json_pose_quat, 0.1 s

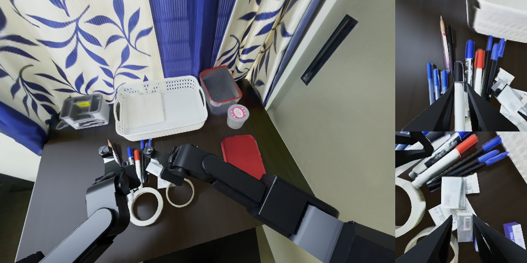R 380 117 18, 13 39 -91, 95 -32 -1, 38. L 361 257 29, 48 19 -86, 40 -92 2, 24. Base. Camera 220 24 553, 50 0 -86, 0 -100 0
{"right": {"position": [0.380, 0.117, 0.018], "rotation": [0.125, -0.796, -0.568, -0.170], "gripper": 0.038}, "left": {"position": [0.361, 0.257, 0.029], "rotation": [0.046, -0.943, -0.197, -0.264], "gripper": 0.024}, "base": [0.000, 0.000, 0.000]}

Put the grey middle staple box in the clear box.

{"right": {"position": [0.379, 0.116, 0.015], "rotation": [0.124, -0.796, -0.567, -0.170], "gripper": 0.015}, "left": {"position": [0.356, 0.258, 0.023], "rotation": [0.052, -0.946, -0.194, -0.252], "gripper": 0.008}}
